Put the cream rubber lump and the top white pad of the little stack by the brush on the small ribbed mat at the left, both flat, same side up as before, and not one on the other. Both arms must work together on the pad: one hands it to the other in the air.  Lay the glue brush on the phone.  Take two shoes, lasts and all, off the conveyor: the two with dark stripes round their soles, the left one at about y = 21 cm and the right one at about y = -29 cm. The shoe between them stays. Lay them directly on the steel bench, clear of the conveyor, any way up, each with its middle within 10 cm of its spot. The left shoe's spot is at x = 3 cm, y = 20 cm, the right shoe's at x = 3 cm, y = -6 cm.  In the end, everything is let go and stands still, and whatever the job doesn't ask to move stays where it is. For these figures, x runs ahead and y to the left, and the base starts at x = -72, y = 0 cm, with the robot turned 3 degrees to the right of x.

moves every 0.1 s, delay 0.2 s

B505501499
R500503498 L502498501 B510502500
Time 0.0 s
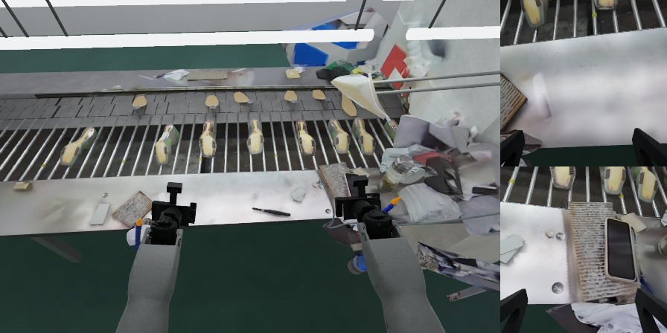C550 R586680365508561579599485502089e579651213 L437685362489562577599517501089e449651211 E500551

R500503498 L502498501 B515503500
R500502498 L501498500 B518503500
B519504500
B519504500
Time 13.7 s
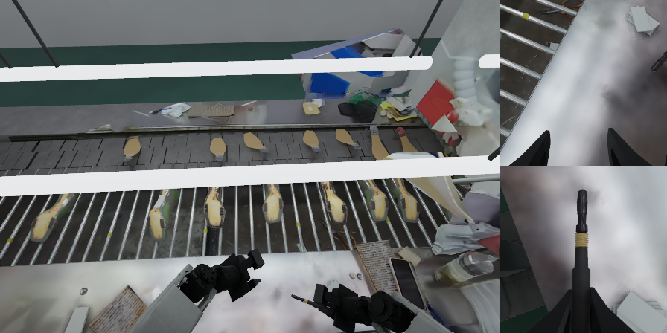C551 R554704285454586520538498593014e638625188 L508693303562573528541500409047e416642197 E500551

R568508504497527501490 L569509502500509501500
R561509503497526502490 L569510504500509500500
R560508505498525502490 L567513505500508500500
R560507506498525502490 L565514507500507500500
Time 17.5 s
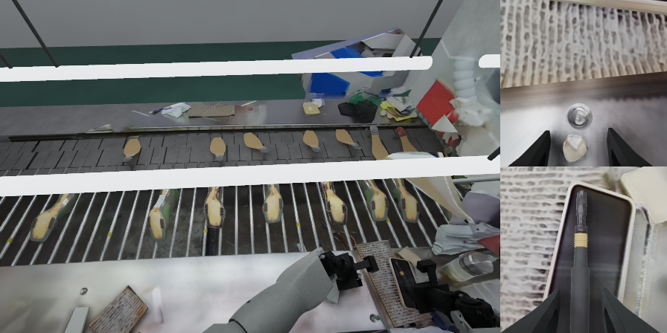C551 R629717300492587549599501516034e622631173 L591723310567574505508500400046e478648239 E500551

L499502500500501500462
L499501500500501500462
L500500497499501500476
L501499498499500500489
L501499498499500500489
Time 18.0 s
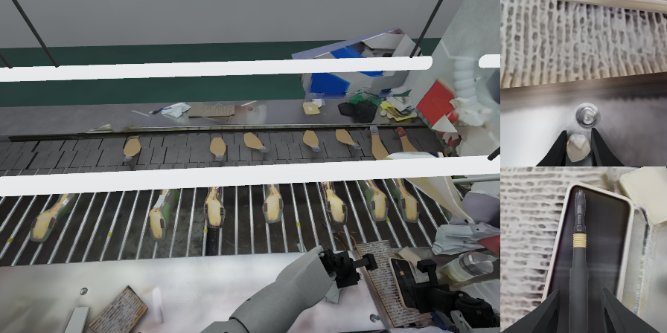C551 R629717301492587549599501516034e622631173 L591723312567574506508501400020e478648240 E500551

L501499498500500500489
R500494500 L501499498
R500488500
R499472500 L500492500
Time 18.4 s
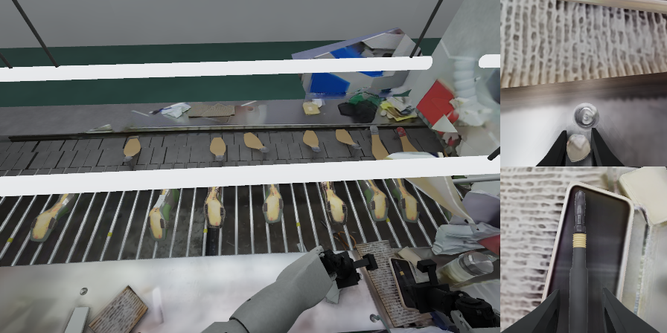C551 R629716301492587549599500516034e623630173 L591723312567574506508500400020e478648240 E500551

R500461498500499500500 L500485501
R492463499501492501500 L495469501e479502504
R485471499501486501500 L491454502e472502504
R478484499501478501506e545467507 L472456501
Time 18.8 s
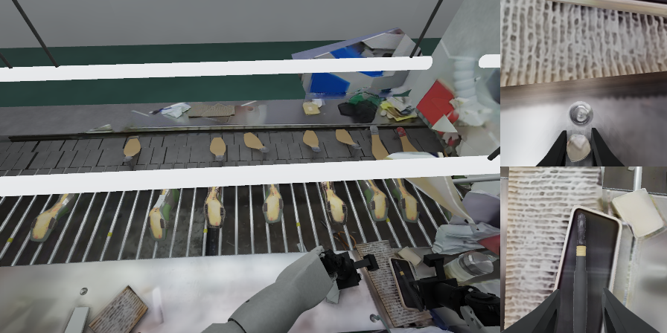C551 R628704302491586550598500518034e626627171 L590720310566575505508499400020e475648239 E500551

R471495498501472501506e550465516 L454464504
R463500498501464501507e552464526 L434484500
R462499500502460501505e549466535 L427500493
R476499501502472500500e534477527 L449505494
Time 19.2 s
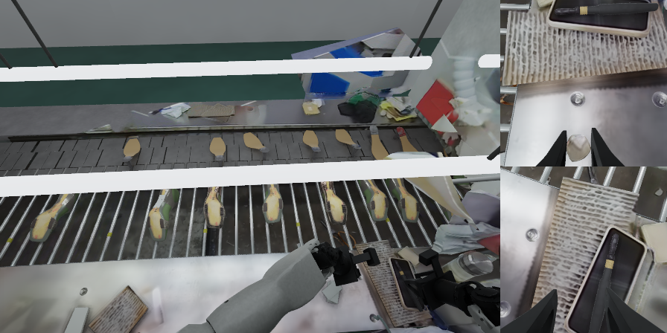C551 R619698302476585547590501543040e638618173 L581703309568574505507501400020e461649238 E500551

R475499502502471501505e530480533 L450502495
R486498503501482500500 L470496498
R484498505502479500500 L460492497
R477499506502475501500 L445496497
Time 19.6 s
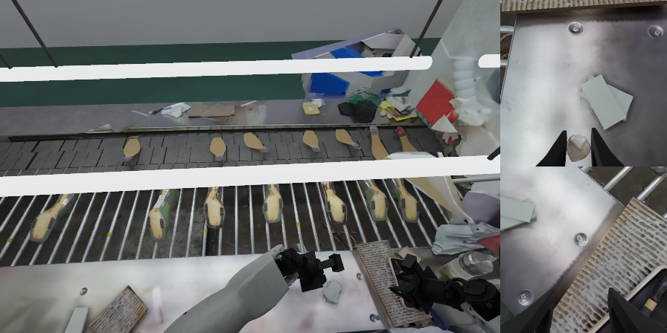C551 R607699300458583535566502575045e650610183 L557707305565576505508499400020e442649231 E500551

R479503501500479501500 L456497496
R486498510502482501500 L445505496
R490498508502485501500 L465502498
R483501505500483501500 L460495495
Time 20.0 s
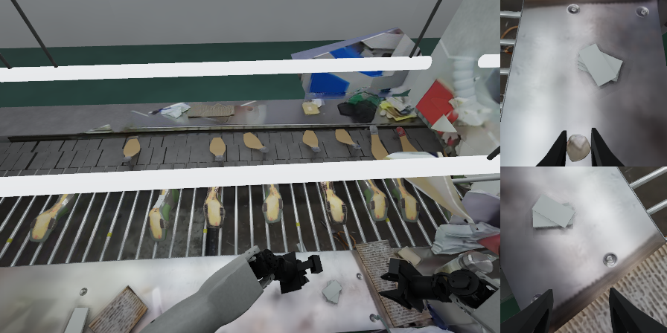C551 R598700299448582522542503591046e655608193 L541705304566575505508500400020e428646227 E500551

R485502504500484501500 L473496498
R481505503499481502500 L458495496
R484501507500484502500 L468499498
R482501510500483502500 L452500496
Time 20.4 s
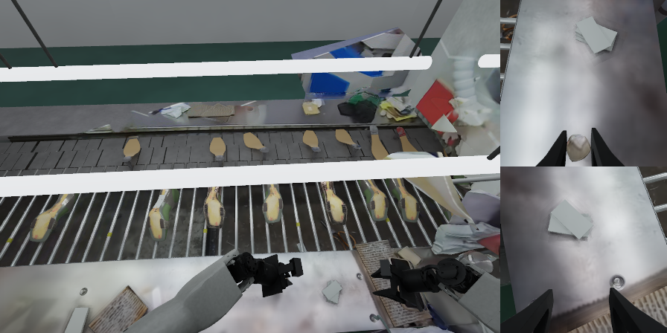C551 R592702298443582508519504598046e655610201 L529704301567574505507500400020e418643222 E500551

R481503506500484502500 L469499498
R478506505500482502500 L458496497
R481503506500484502500 L472497497
R478505505499481502500 L458497494
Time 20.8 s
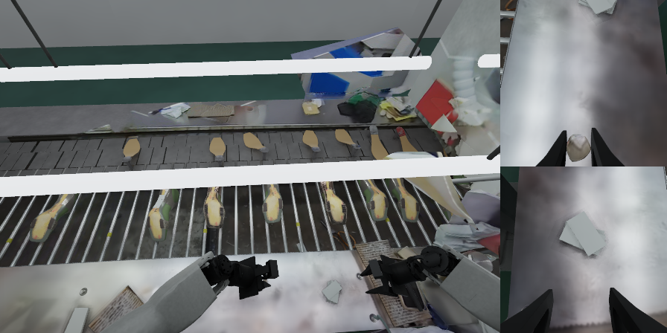C551 R586703299441581493494505600046e652615210 L513705300566575505508500400020e408638218 E500551

R481503506499485502500 L470499498
R477504509499482502500 L455499496
R481503505499485502500 L470499497
R480508504499484502500 L456497497
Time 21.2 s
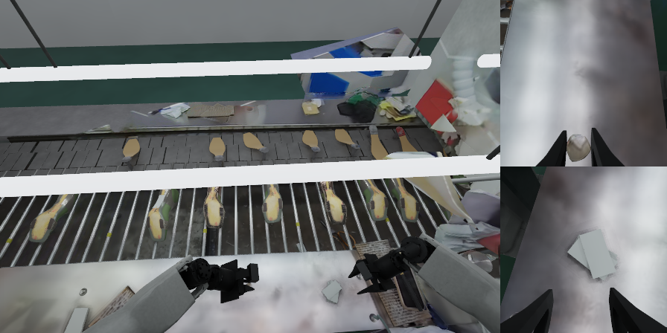C551 R579705299444579477470507595046e646620219 L500704297566575505508499400020e399632213 E500551

R478508505499482503500 L444497493
R485517503499486501500 L430498490
R485519506500492502500 L420500492
R493519504500497501500 L422501491e468463484
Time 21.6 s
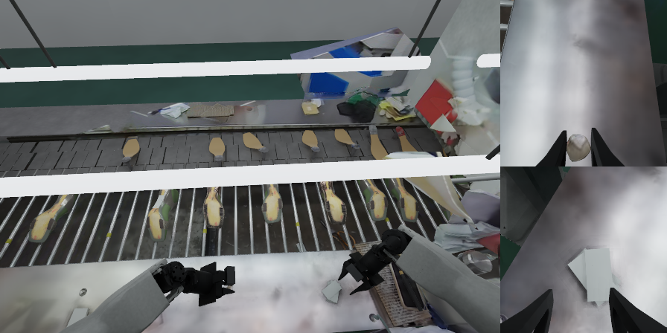C551 R573709299449577462448508585046e640626226 L483702295568573505508500400020e389624209 E500551

R497518501 L426502489e472464485
R499510499 L428508488499498501490
R499504499 L429512486499497500490
R498501499 L428517488500495501490
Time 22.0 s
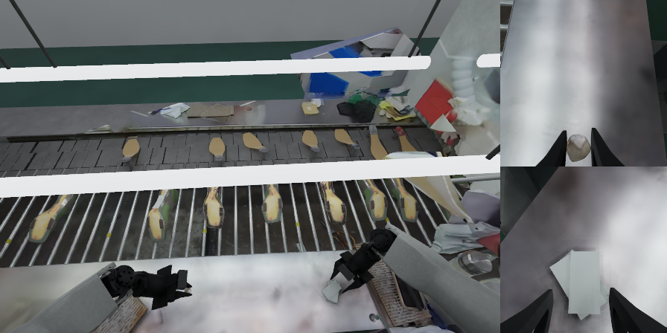C551 R570715301451577460444507583046e634629230 L453702292567574506508501400020e376609203 E500551

R498500500 L428520490500493501490
R498500500e503497503 L438521490500493501490
Re503497503 L445521492500493501490
L463515495500495500490
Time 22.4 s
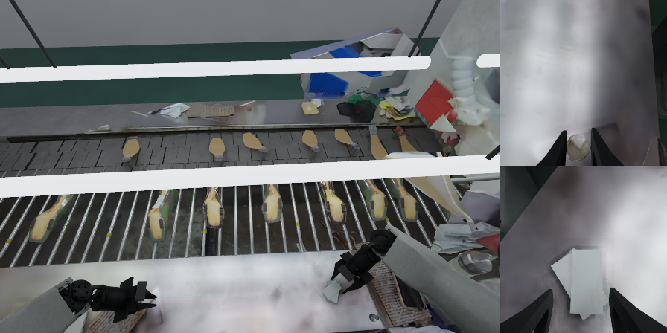C551 R570716300450577460444507583046e634629230 L426709286566574509514499401020e370600200 E500551

R503499502 L478509499501496500490
R502500501 L491503502
L500499504
L502498504
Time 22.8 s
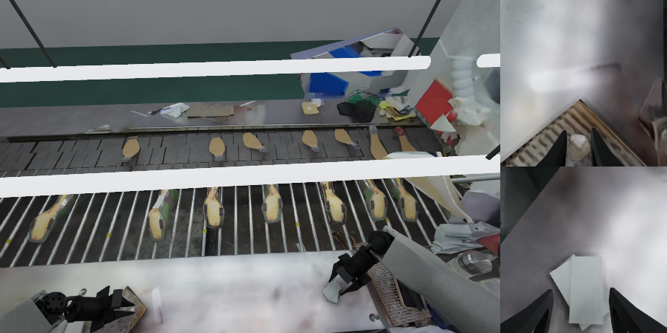C551 R569716299450577459444507582046e634629231 L411715283564576512520499402020e369598199 E500551

L502498505
L501498503
L500499502
hold
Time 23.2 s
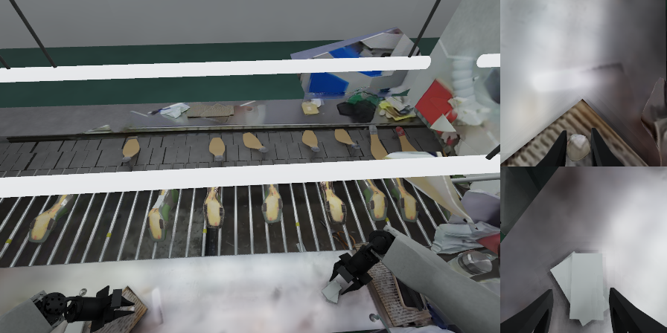C551 R569716300450577459444507582046e634629231 L411715283564575513521499402020e369598199 E500551

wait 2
R500503502 L501504500
R501507505 L502507500
R500508505500501501500 L505510499
R498506503 L504512499
R496505500 L504513498
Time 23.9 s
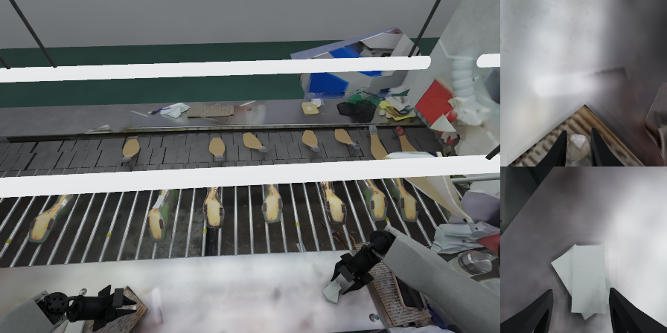C551 R571718301451577460445508583046e634629231 L412715284565575514521500402020e370600199 E500551

R497506500 L504512497
R497506500 L502507498
R497506500 L500503499
R497503500
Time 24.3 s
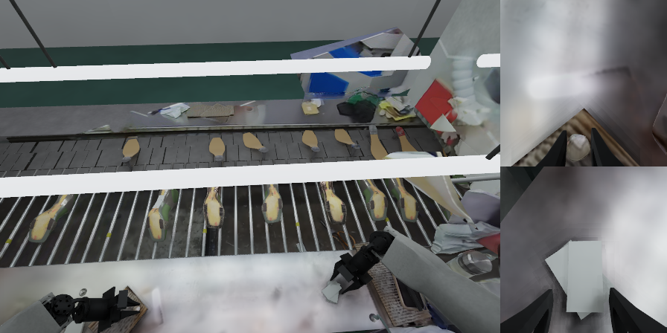C551 R571720301450576460445508583046e633630232 L414720284565575514522500402020e372603198 E500551

R497501500
R498500500 L498501499
R498500501
R498500500
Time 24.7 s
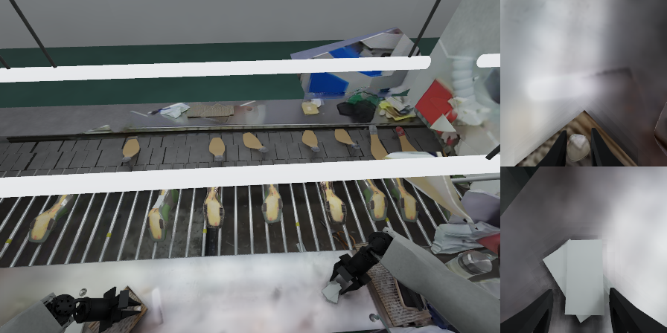C551 R571721301450576460445508583046e632631232 L414720284565574515522500402020e373604198 E500551

R498500500
hold
hold
hold
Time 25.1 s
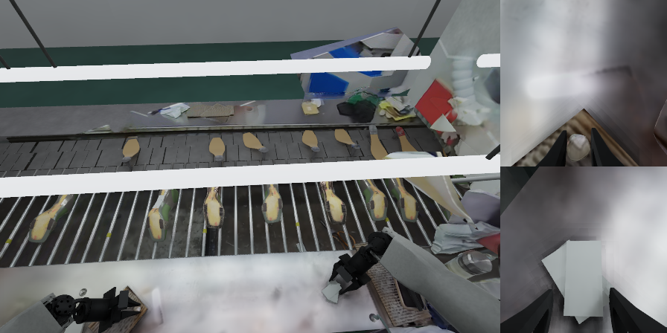C551 R571721301450576460445507583046e632631232 L414720284565575515522500402020e373604198 E500551

R500500500500500500473 L500500500500500500519
R500500500500500500473 L500500500500500500519
R500500500500500500484 L500500499500500500515
R500500500500500500490
R500500500500500500490
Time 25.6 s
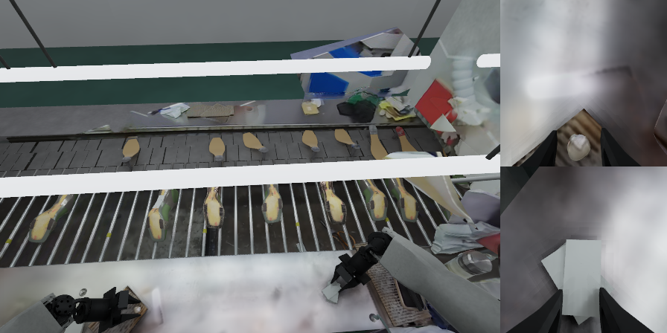C551 R570721301450576460445507583030e632631232 L414720284565575515522500402036e372603198 E500551

R500500500500500500490
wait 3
R500495500 L500493501
R500490500 L500487500
R501481500 L503472499
R502474500 L502459501
R501465500 L516458504501500498500
R498461499 L529466503500501497500
